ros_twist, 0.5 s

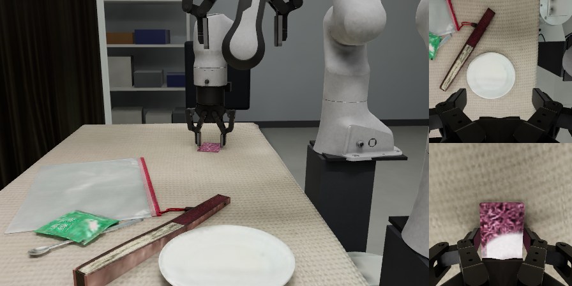R 350 -287 19, 0 1 -100, -97 22 0, 56. L 324 250 294, -4 0 -100, -100 2 4, 85. Camera 378 773 304, -4 -96 -26, -100 4 0

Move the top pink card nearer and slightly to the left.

right_twist: {linear: {x: -0.022, y: 0.006, z: 0.043}, angular: {x: 0.00, y: 0.05, z: 0.00}}
right_gripper: {position: 0.044}
left_twist: {linear: {x: 0.000, y: 0.000, z: 0.000}, angular: {x: 0.00, y: 0.00, z: 0.00}}
left_gripper: {position: 0.085}
